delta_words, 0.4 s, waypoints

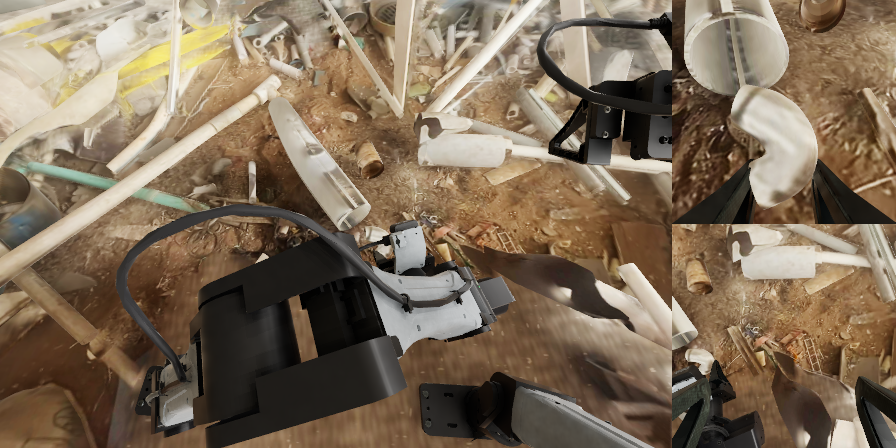R 287 226 208, 1 87 49, 100 2 -5, 98. L 92 510 196, -28 57 77, 95 4 32, 39. Camera 544, -1 89 46, 100 1 0

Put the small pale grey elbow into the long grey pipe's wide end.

R right 0 L left 8 away 9 tipaway 3 ccw 3 tipleft 2 close 11
